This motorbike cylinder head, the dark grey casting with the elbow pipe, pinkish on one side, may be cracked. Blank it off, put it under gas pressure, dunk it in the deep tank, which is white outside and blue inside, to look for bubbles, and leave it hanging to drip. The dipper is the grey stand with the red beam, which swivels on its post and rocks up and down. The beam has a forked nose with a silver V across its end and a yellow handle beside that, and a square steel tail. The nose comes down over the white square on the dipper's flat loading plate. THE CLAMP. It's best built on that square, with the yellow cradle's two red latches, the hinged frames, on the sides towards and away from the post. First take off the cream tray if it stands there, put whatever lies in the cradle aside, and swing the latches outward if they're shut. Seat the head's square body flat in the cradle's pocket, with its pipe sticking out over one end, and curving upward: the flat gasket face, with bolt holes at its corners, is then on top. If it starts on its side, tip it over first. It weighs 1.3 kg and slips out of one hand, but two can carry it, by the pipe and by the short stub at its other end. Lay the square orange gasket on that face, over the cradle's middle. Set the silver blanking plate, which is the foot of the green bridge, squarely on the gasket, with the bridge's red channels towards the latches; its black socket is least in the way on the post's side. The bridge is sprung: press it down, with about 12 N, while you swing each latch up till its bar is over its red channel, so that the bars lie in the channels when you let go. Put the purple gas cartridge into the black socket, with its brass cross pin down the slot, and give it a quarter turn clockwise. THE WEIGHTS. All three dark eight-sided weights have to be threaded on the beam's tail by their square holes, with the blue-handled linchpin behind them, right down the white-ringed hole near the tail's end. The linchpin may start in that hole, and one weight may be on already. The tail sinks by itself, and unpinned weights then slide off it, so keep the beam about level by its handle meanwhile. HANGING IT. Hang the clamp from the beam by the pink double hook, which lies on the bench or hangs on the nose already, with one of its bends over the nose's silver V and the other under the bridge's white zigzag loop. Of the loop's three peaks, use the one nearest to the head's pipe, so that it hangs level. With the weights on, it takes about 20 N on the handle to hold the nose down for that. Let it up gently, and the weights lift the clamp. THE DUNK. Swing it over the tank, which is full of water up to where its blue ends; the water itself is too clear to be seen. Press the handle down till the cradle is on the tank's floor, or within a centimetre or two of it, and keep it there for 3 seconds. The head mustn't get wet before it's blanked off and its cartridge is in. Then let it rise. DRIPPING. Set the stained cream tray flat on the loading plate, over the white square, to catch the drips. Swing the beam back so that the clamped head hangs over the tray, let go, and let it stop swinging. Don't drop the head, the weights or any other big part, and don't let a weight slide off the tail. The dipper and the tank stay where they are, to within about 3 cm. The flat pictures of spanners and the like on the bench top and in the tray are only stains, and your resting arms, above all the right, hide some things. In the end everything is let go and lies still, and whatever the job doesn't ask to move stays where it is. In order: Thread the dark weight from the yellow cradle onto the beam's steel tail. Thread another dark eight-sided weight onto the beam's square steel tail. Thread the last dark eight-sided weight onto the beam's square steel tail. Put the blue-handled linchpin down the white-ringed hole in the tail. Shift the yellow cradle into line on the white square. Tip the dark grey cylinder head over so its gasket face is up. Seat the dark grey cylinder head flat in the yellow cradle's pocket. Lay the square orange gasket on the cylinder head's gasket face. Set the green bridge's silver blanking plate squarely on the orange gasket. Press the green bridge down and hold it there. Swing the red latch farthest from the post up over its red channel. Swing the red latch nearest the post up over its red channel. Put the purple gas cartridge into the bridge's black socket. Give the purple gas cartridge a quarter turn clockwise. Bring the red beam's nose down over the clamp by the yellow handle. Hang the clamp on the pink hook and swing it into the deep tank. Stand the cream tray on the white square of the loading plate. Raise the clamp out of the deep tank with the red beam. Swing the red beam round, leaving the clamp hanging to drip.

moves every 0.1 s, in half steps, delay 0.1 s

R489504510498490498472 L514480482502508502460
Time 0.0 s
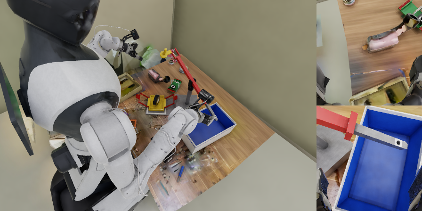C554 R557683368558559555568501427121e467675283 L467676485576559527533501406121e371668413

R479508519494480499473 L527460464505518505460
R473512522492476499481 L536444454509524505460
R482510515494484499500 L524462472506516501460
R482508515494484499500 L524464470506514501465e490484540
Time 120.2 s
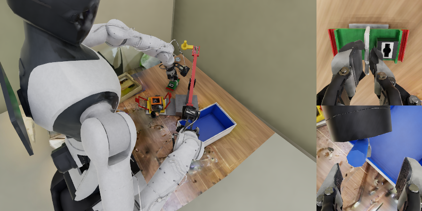C554 R535695351517571569594509467082e472655248 L525713459528596500459512410007e439614446

L458464516500464502494
L458466520502462502494
L460468518500462502494
L464470513500462500494e460490528
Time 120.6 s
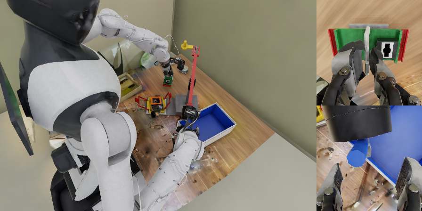C554 R535695351517571569594509467082e472655248 L515707463524597509486512402007e431608454

L467472511498462500494e461498526
L470478502494462499494
L471482496492462499494
L473482496492462499494
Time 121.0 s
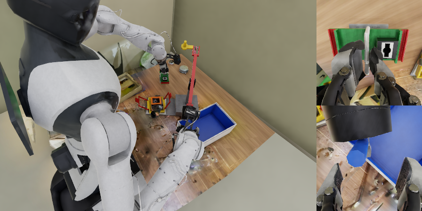C554 R535695351517571569594509467082e472655248 L509703465521597513511511401007e425607458

L479484493490462497494
L480486491490462497494
L482490486489464495494
L485490482487464496494
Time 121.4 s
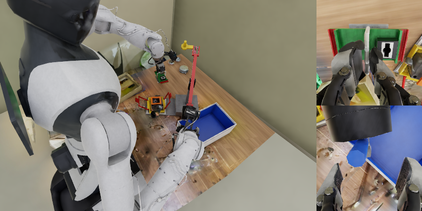C554 R535695351517571569594509467082e472655248 L503701463519598512541503409007e420607461

L487492480485464496494
L489492481485464494494
L489492479487464494494e469528508
L489492477487462494494e471532506
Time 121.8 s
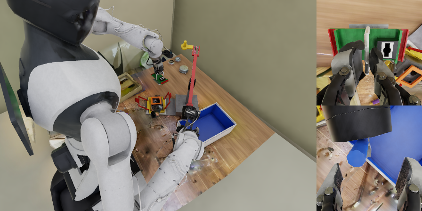C554 R535695351517571569594509467082e472655248 L500699460519598508564494423007e415610463

L492494469487462494494
L489494467487462496494
L491494463490464497494
L489492465493464497494
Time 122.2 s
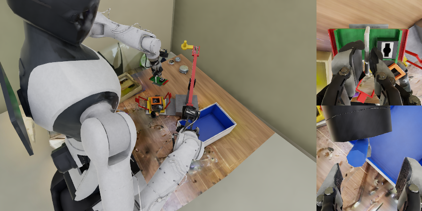C554 R535695351517571569594509467082e472655248 L497699453520598504580486442007e412613464

L489488467502460500494e532416497
L486486458502456502494e533434491
L486486443507454505494e542458484
L484486434511454508494e551474478
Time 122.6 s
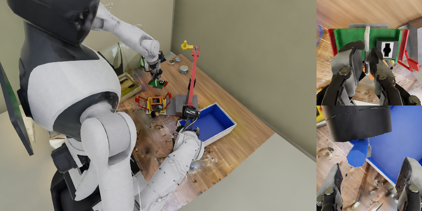C554 R535695351517571569594509467082e472655248 L495698444519598507593484468007e418602462

L487488421514458512494e572472465
L488488417516460516494e588464451
L494490442514474512495e571466458
L499490454513482508494
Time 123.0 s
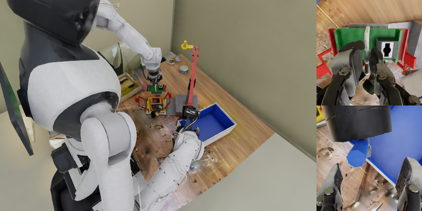C554 R535695351517571569594509467082e472655248 L492696429507598517599494491007e429598456

L501494462511480505495
L504494459509482505495
L506496469507486505495
L509500477506492501495
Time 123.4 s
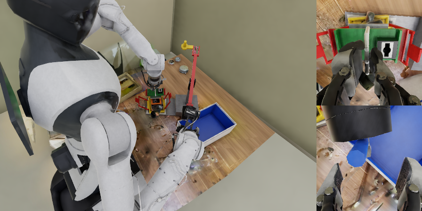C554 R535695351517571569594509467082e472655248 L491696421499597523600500503007e437595450

L508502483
L504504485
L502506488500496500495
L503506490
